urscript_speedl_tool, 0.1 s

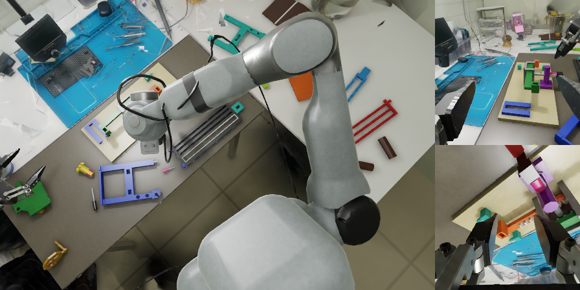R -192 956 358, -17 90 41, -98 -12 -13, 40. L -480 860 198, 53 17 83, 85 0 -53, 79. Camera 1074, 0 96 26, 100 0 0

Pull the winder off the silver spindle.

speedl(in_tool([0.084, 0.029, -0.001, -0.36, -0.17, -0.99]), a=5) # right
rq_move(152) # right
speedl(in_tool([0.000, 0.000, 0.000, 0.00, 0.00, 0.00]), a=5) # left
rq_move(52) # left
